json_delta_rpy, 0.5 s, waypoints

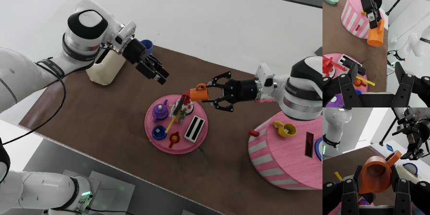R 490 -30 329, -39 91 -12, 78 40 49, 47. L 488 115 351, -19 -88 -43, -81 -11 58, 71. Camera 151 -4 859, 40 16 -90, 36 -93 -1

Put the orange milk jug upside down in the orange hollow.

{"right": {"position": {"x": -6.6, "y": 6.0, "z": -2.0}, "rotation": {"roll": 0.3, "pitch": 0.5, "yaw": -1.0}, "grip": 0.07}, "left": {"position": {"x": 9.1, "y": -45.8, "z": -8.0}, "rotation": {"roll": -4.6, "pitch": -0.1, "yaw": -6.0}}}
